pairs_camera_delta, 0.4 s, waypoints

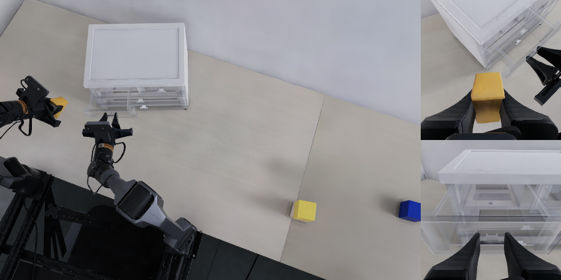R -346 -81 1220, -2 -80 60, 100 -1 1, 29. L -491 -110 1112, 32 -19 93, 77 63 -13, 23. Camera 1328, 1 -30 -95

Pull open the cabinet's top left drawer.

R: position x=+1 y=+47 z=-16 rotation rx=+0.2 ry=+0.8 rz=-0.5 grip=-29 | L: position x=+47 y=-15 z=-10 rotation rx=-0.7 ry=+1.6 rz=+5.1 grip=-23
